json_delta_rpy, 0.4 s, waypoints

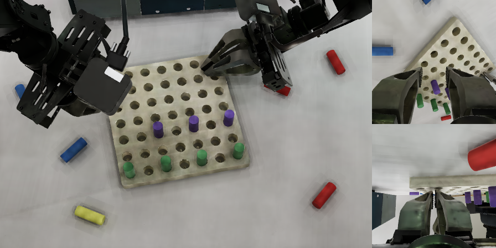R 401 -31 28, -17 82 -55, -98 -18 3, 2. L 333 122 69, 8 -35 -93, 81 -52 26, 31. Camera -1 5 702, 42 0 -91, 0 -100 0

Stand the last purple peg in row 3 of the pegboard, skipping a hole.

{"right": {"position": {"x": -5.3, "y": -0.2, "z": -14.1}, "rotation": {"roll": -2.0, "pitch": 0.2, "yaw": 0.7}, "grip": 0.01}, "left": {"position": {"x": 19.7, "y": 17.7, "z": 5.4}, "rotation": {"roll": 12.9, "pitch": -9.5, "yaw": -13.1}, "grip": 0.46}}
